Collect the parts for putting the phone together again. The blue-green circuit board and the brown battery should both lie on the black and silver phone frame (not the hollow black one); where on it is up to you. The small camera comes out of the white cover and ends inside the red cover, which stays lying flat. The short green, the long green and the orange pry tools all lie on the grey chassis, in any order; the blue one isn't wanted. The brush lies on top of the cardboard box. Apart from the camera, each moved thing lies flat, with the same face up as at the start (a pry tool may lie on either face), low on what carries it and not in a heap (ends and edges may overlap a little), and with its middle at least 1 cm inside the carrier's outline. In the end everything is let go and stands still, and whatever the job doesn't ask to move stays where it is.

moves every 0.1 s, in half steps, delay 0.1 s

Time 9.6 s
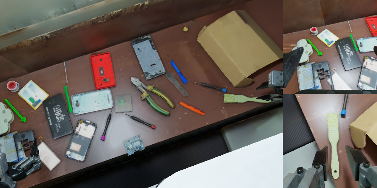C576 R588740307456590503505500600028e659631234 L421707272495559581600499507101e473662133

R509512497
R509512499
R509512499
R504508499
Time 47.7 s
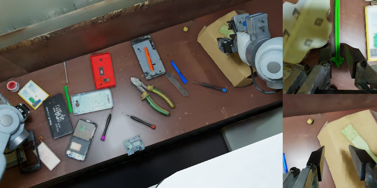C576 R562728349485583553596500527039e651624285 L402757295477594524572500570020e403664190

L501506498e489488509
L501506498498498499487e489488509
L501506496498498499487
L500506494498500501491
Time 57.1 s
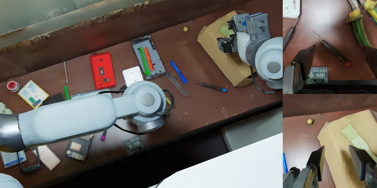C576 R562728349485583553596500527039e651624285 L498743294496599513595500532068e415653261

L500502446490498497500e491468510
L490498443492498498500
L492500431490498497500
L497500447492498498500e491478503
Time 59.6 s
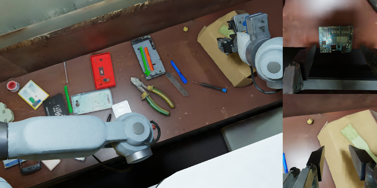C576 R562728349485583553596500527039e651624285 L495754270501600499593500536068e411645261

L499516502
L500510500
L498506499
hold
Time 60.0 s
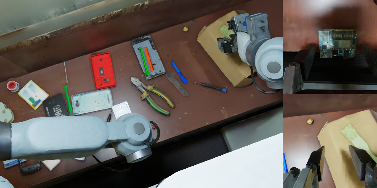C576 R562728349485583553596500527039e651624285 L495757270500600499593500537068e411647261

L499502502500500500482
L499502502500500500482
L499502502500500500487
L500498500500500500495
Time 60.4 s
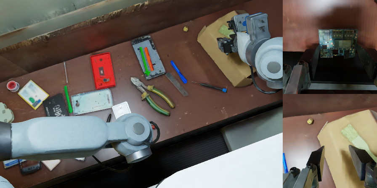C576 R562728349485583553596500527039e651624285 L495757270500600499593500536056e411647261

hold
hold
L500480500500500500506
L500462500
L501442504
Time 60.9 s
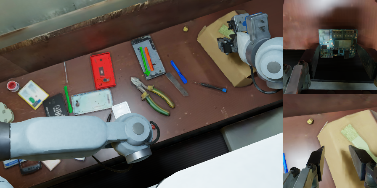C576 R562728349485583553596500527039e651624285 L494755269500600498593501536056e411646261

L501432504
L503456505
L505484504
hold
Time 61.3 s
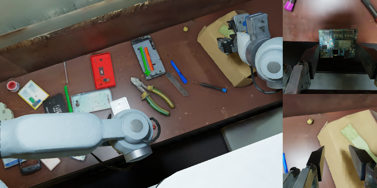C576 R562728349485583553596500527039e651624285 L494745270500600499593500536056e409641261

hold
L482498499500508500500
L463500497500518500500
L440502496502526501500
L431502493500530500500
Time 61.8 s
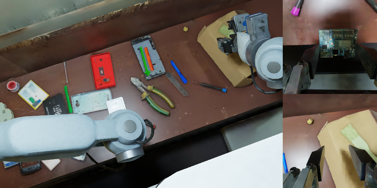C576 R562728349485583553596500527039e651624285 L490745269501600499596500528056e406638258

L450500493499518502500
L451500497499520502500
L441500494500530500500
L449502497502518501500e472480454
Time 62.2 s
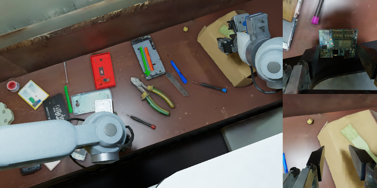C576 R562728349485583553596500527039e651624285 L479745268500600499600500509056e399631250

L452500494500520500500e473484450
L442500491498530499500
L451502495499518502500
L449502495499518502500
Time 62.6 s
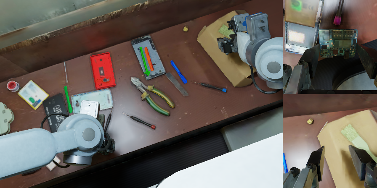C576 R562728349485583553596500527039e651624285 L468745267500600499600500492055e393626240

L439502496500528500500
L447502496500516500500
L459504496500518500500
L459506496500530500500e497462495
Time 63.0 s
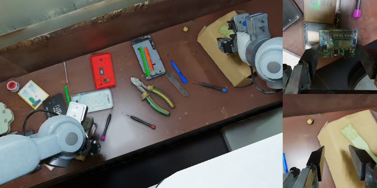C576 R562728349485583553596500527039e651624285 L458746267500600499597500476055e390622232

L468506496499518502500e502458513
L475516499499504504500
L485524500
L486528498
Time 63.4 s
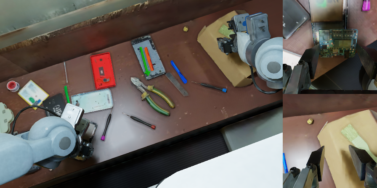C576 R562728349485583553596500527039e651624285 L454748267500600499594500466055e391616233

L490524497e512480535
L490518497e514470544
L486514498
L488514498
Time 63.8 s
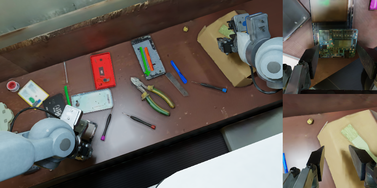C576 R562728349485583553596500527039e651624285 L452752266500600499594500467055e392614238

L492514500e511486526
L492514500e513482533
L490510499
L492506498500500500514
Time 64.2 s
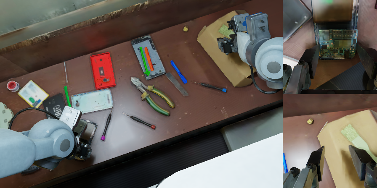C576 R562728349485583553596500527039e651624285 L451754266500600499594500467055e394612242

L498502499500500500509
L498500499500500500506e504494507
hold
hold
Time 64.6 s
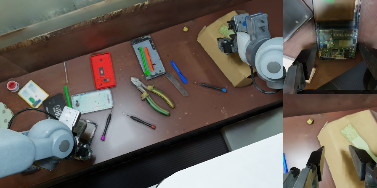C576 R562728349485583553596500527039e651624285 L451755266500600499594500466064e394612243

hold
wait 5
L499474504
L498446506
L501442523506492502500
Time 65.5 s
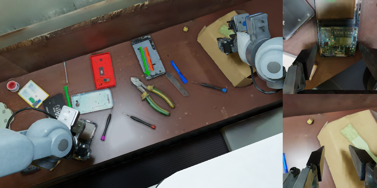C576 R562728349485583553596500527039e651624285 L450751266500600499594500467064e394610242

L503452537510486501500e504460499
L505470539515478500460e504476501
L498484533516472503460
L501496530516468503462
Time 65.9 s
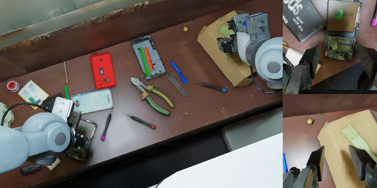C576 R562728349485583553596500527039e651624285 L450744273499600505597502477054e394603240

L507498540516468501481
L505500544516470501492
L503500545516470501500e496536501
L502500547516468501500e497538503
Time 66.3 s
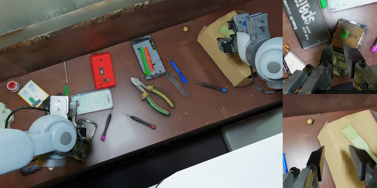C576 R562728349485583553596500527039e651624285 L450743281494598518600506503017e394608240

L502500547516468501500
L504500547518468501500
L503500545516468501500
L503502524508482500500
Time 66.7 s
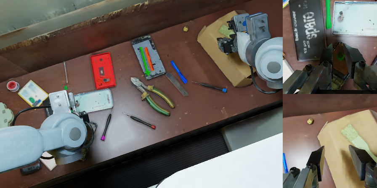C576 R562728349485583553596500527039e651624285 L450743290488596527597505525017e394614242

L503500526508486500500
L500500527510482501500
L502500528510482501500
L501500517506488502500e503524505
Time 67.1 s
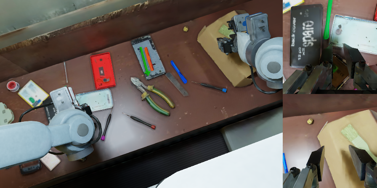C576 R562728349485583553596500527039e651624285 L450743296483593532592503539017e395618246

L502500515506490502500e501522502
L502500515506490500500
L502500515504492499500
L500500515504492501500
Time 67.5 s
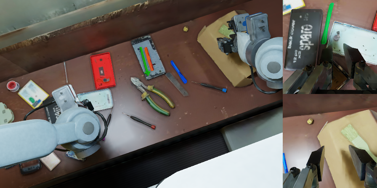C576 R562728349485583553596500527039e651624285 L450743299480592534588502547017e397622248

L500500515506490502500
L502500513506490500500
L501500509
L501500504
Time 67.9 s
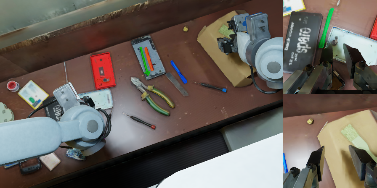C576 R562728349485583553596500527039e651624285 L450743301477590536585500553017e398624249

hold
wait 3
L495518511
L489536522
L488554519
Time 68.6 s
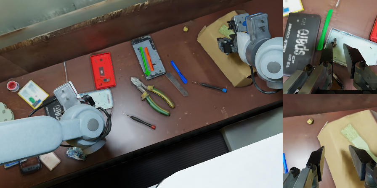C576 R562728349485583553596500527039e651624285 L450744303477590537585500553017e398625250

L490562514
L493548504
L492530498e502526494
L499516498e499518491
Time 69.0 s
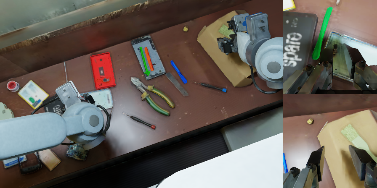C576 R562728349485583553596500527039e651624285 L449755306477590537585500553017e400631252

L499510496
L501506498
L499506498
L499504498498502499490
